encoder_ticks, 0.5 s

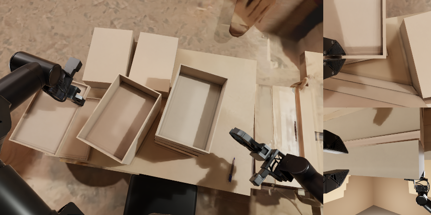R joints -73 -67 124 -80 39 -22 -64, 415 -237 247, 51 86 0, 0 0 100, 31. L joints 57 131 23 -73 117 55 -8, 432 478 215, -2 0 -100, -14 -99 0, 6. Camera 215 49 1096, 28 5 -96, 18 -98 0
1218,1291,3464,1140,2491,1793,1325,31,2698,3544,2311,1218,3374,2679,1962,6

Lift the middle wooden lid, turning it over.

1218,1291,3464,1140,2491,1793,1325,31,2497,3566,2311,1079,3255,2777,1861,0
